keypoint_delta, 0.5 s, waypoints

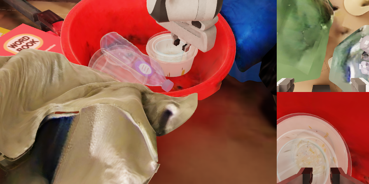R 133 651 922, -5 100 7, 70 8 -71, 24. L -397 317 -293, -2 100 4, 51 -3 86, 77. Camera 781, 0 68 74, 100 -1 0

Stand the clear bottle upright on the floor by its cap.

R502467492495500501504500497 L500500500502500504498500496
